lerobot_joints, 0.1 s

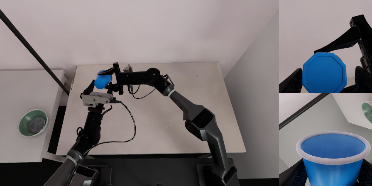R joints 40 132 -124 80 48 36, 367 215 303, 3 99 -12, -54 -9 -84, 60. L joints -18 61 -27 -19 -34 17, 344 217 307, 99 -14 2, -14 -99 -5, 72. Camera -24 49 894, 48 1 -88, -1 -100 -2
{"right_j1.pos": 39.8, "right_j2.pos": 131.8, "right_j3.pos": -123.7, "right_j4.pos": 80.5, "right_j5.pos": 48.1, "right_j6.pos": 35.9, "right_grip.pos": 64, "left_j1.pos": -18.1, "left_j2.pos": 61.2, "left_j3.pos": -26.9, "left_j4.pos": -18.5, "left_j5.pos": -34.1, "left_j6.pos": 16.8, "left_grip.pos": 76}

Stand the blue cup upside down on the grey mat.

{"right_j1.pos": 39.8, "right_j2.pos": 131.8, "right_j3.pos": -123.7, "right_j4.pos": 80.5, "right_j5.pos": 48.1, "right_j6.pos": 35.9, "right_grip.pos": 63, "left_j1.pos": -17.9, "left_j2.pos": 60.6, "left_j3.pos": -27.7, "left_j4.pos": -19.7, "left_j5.pos": -35.0, "left_j6.pos": 16.7, "left_grip.pos": 76}
